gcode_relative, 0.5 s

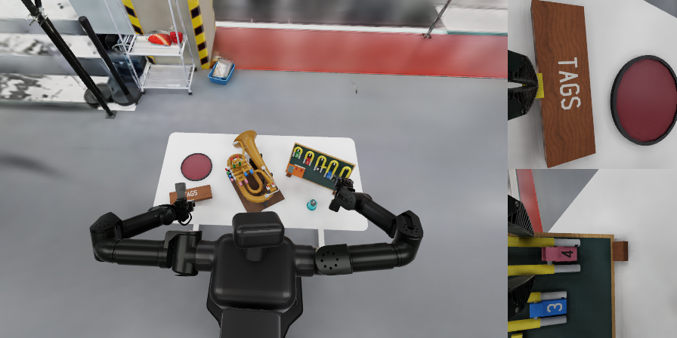R 498 -452 132, 64 -27 -72, 39 92 0, 46. L 355 373 48, 50 9 -86, 17 -98 0, 0. Camera -147 -10 1415, 47 3 -88, 5 -100 -1

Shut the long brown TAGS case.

T1 G91 G1 X0.0 Y0.0 Z0.0 A0.0 B0.0 C0.0 S32.0
T2 G91 G1 X-1.2 Y-0.4 Z29.3
